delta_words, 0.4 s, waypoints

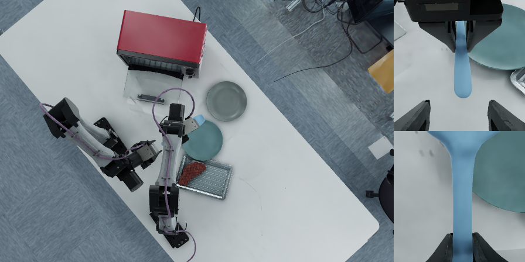R -92 1277 67, -4 100 -3, 56 -1 -83, 13. L -174 1240 15, 69 56 46, 55 2 -84, 44. Camera 1358, 0 100 7, 100 0 0

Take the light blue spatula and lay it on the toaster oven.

R right 1 up 2 tipaway 0 close 13 L right 2 down 1 close 1
